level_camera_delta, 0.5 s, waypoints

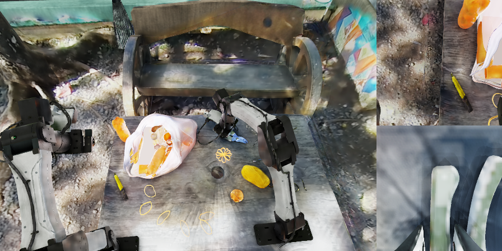R 139 910 536, -6 100 4, 59 0 80, 26. L -363 631 344, -5 89 45, 100 2 8, 98. Camera 929, -2 84 54, 100 2 0

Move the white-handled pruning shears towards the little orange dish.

R504503499498501499474
